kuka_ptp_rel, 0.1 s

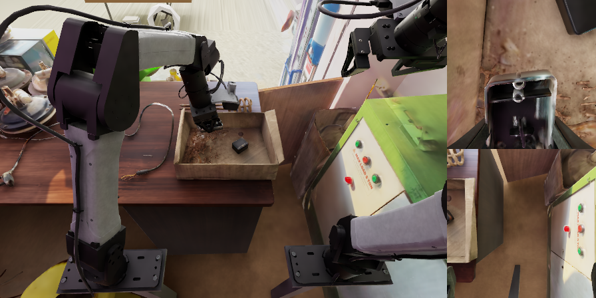R joints -12 78 99 -85 -7 -12, 274 -279 317, 45 2 -89, 3 -100 -1, 98. L joints -24 121 97 -61 8 55, 379 44 74, 2 -17 -99, -98 -18 1, 43. Camera -96 12 550, 62 -2 -78, -2 -100 1

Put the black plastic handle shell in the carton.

L: PTP_REL {A1 -0.04, A2 0.51, A3 -0.85, A4 1.56, A5 0.03, A6 -0.04}
L: GRIP(0.0)
